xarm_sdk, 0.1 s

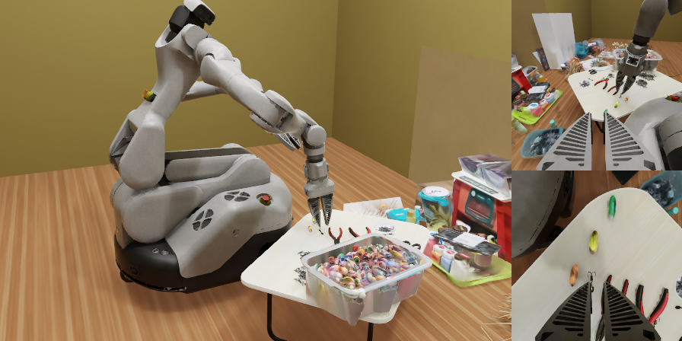R 322 -351 39, 14 -4 -99, 97 -19 15, 20. L 380 -36 222, 18 -83 -53, -98 -21 0, 21. Base. Head -54 47. Camera -668 -1881 895, 40 85 -34, 90 -43 0
right.set_servo_cartesian([322.3, -351.1, 39.2, 171.5, 0.9, 78.8])
right.set_gripper_position(145)
left.set_servo_cartesian([380.1, -35.7, 222.4, -179.6, -57.7, -78.3])
left.set_gripper_position(148)
base.move(0.0, 0.0, 0.0)
head.move(-54.4, 47.2)

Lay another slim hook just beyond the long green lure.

right.set_servo_cartesian([338.0, -364.5, 55.3, 172.3, 2.7, 86.0])
right.set_gripper_position(149)
left.set_gripper_position(156)
base.move(-0.1, 0.0, 0.0)
head.move(-54.4, 47.1)
